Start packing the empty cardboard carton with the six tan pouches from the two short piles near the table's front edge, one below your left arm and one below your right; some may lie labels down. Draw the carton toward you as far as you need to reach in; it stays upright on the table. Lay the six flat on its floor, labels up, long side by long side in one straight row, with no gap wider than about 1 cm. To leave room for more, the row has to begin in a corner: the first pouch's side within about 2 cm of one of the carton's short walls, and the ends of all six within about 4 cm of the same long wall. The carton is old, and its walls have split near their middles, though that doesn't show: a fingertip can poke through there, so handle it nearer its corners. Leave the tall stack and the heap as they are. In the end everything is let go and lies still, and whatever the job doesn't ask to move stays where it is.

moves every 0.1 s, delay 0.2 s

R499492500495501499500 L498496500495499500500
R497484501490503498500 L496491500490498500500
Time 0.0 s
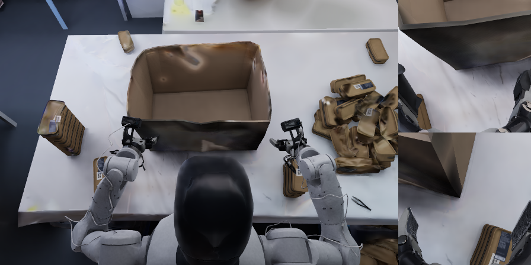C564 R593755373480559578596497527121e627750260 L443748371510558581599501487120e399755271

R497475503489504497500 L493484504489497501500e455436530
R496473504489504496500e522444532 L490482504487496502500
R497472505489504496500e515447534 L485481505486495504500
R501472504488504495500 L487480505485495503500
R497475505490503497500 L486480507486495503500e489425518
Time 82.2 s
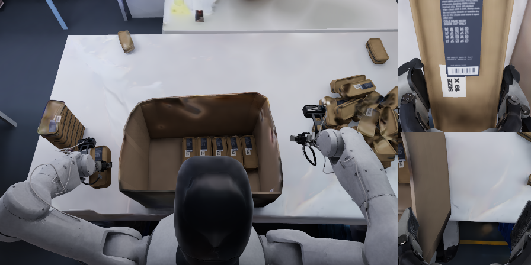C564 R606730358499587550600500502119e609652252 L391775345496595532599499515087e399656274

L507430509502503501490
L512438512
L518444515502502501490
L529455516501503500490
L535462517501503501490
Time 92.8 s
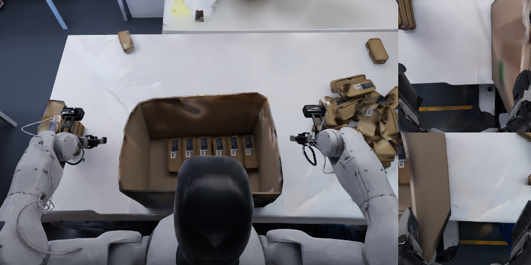C564 R606730358499587550600500502119e609652252 L396730355501587550600499500118e408644252

L497500500
L498499500
hold
hold
hold
hold
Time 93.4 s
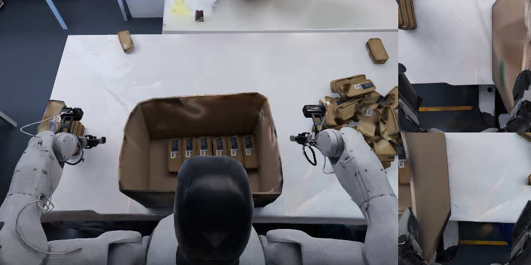C564 R606730358499587550600500502119e609652252 L396730355500587550600499501118e408645251

hold
hold
hold
hold
hold
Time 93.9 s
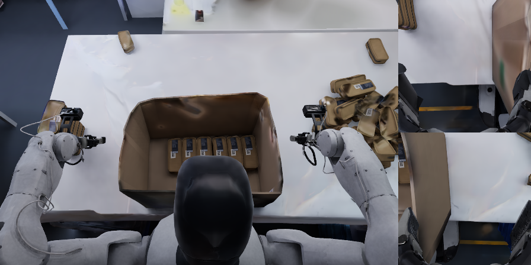C564 R606730358499587550600500502119e609652252 L396730355500587550600499501118e408645251

hold
hold
hold
hold
hold
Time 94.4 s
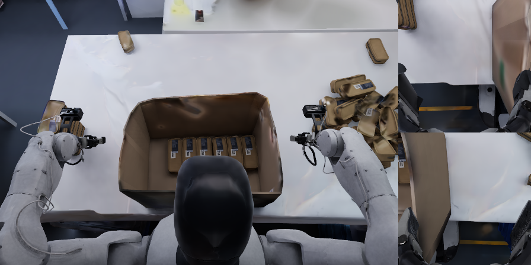C564 R606730358499587550600500502119e609652252 L396730355500587550600499501118e408645251

done
